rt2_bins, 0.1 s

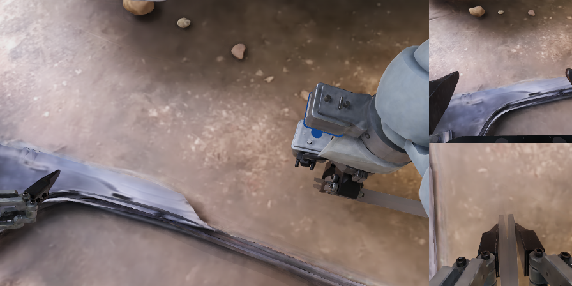R 546 -143 71, 3 14 -99, 100 6 4, 18. L 414 210 225, 80 -12 -59, -15 -99 0, 101. Camera 262 -69 765, 39 13 -91, 31 -95 0

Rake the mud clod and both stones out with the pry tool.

0 126 130 135 134 132 121 255 128 128 128 128 128 128 100
